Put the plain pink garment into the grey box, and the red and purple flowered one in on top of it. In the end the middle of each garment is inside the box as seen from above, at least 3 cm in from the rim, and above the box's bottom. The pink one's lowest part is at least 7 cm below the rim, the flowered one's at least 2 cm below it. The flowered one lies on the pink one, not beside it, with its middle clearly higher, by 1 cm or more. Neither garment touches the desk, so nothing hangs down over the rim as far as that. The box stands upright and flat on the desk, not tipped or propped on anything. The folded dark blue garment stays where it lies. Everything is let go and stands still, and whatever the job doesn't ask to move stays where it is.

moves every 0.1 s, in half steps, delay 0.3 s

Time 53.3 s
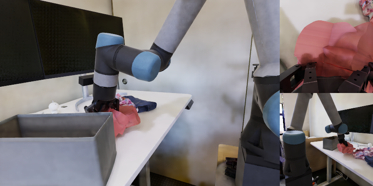C514 R457565386477596518561500579033

R500500500500500500523
R500500500500500500511
hold
hold
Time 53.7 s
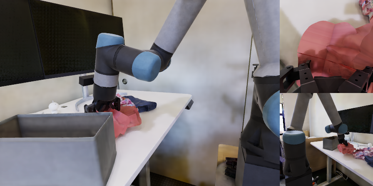C514 R458565386477596518561500579064

hold
hold
hold
hold
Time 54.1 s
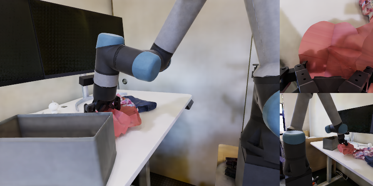C514 R458565386477596518561500579064

hold
R500494500494504491500
R500490500488508486500
R500482500480512479500
R501482498480514479500
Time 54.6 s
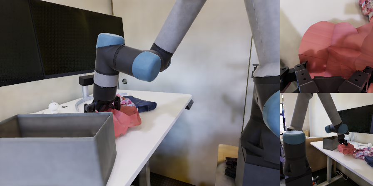C514 R458566386478596517562500579064

R500480500479516476500
R500482500478516478500
R499488502485512486500
R499494502492506493500
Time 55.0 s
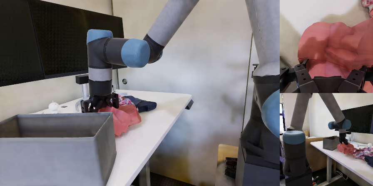C514 R458563385494600506568500573064

hold
hold
hold
hold
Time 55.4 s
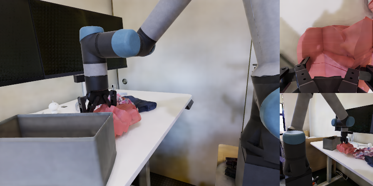C514 R458561385501600500571500570064

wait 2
R498504496500498500500
R497506493
R496508491500496500500
R498506492500496500500
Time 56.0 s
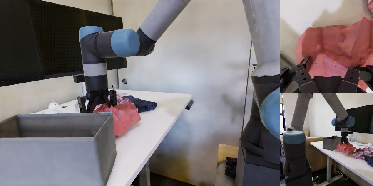C514 R458561385501600500571500570064

R498506492
R500506496500496500500
R500508496
R502508497
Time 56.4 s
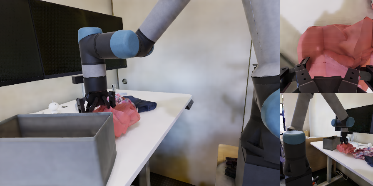C514 R457562384500600500570500572064

R502510497
R504510498
R504510498
R505510496
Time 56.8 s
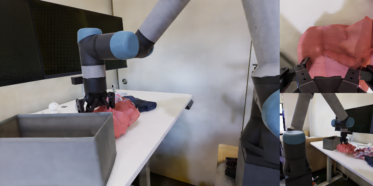C514 R457563384500600500569500572064

R504510498
R504510498
R504506498500500500460
R505504496500500500460
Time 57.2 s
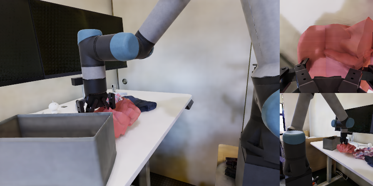C514 R457564384500600500569500572064

R505502496500500500460
R504500498498500499460
R504500498498500499460
R504500498498500499460
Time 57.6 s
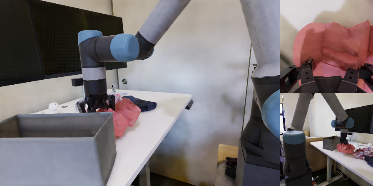C514 R457564384500600500569500572043

R504500498500500500460
R504498498500500500460
R504498498
R504498498
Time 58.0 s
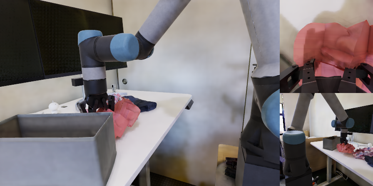C514 R457564384500600500569500572040

R504500498
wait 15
R500488500
R500476500
R498466499
R496462502
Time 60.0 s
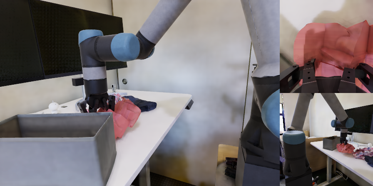C514 R458564384500600500569500572039

R493460503
R493466503
R492466505
R492464505502500501464
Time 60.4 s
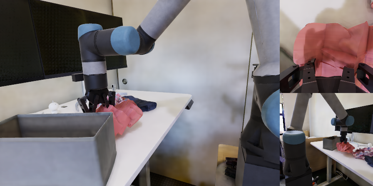C514 R458558383501600499569500572039

R492458505502500501465
R492458505502500501466
R493458503501500503466
R492458505502498504490
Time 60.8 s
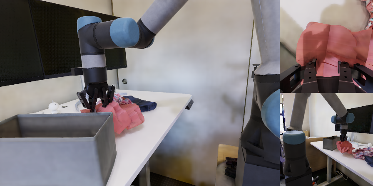C514 R458553383501600499569500572034

R492458505502496504490
R492458505503494502490
R492458505502494501490
R492458505501494503490
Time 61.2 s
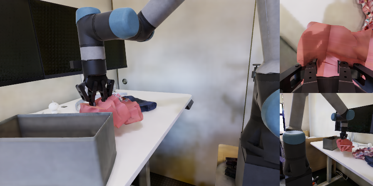C514 R458547383501600499568500573033

R492460505501494503490
R492460505501492503490
R492460505502488501490
R492458505502486501490
